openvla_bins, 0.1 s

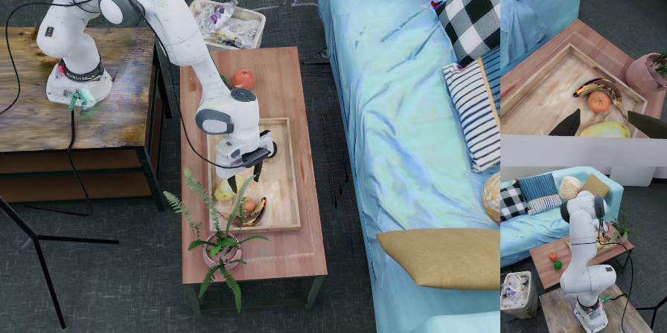R -11 61 1753, 2 78 63, -77 42 -48, 79. Camera 1685, 0 -46 -89

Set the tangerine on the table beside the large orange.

128 132 131 127 126 126 217
